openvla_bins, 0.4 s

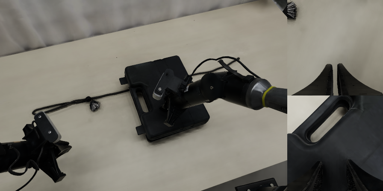R 70 25 624, -41 22 88, 43 -81 40, 30. L -213 141 540, 38 13 92, 66 66 -36, 6. Camera 656, 0 -47 -89

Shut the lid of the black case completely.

127 127 128 129 127 129 77 128 128 128 128 128 128 14
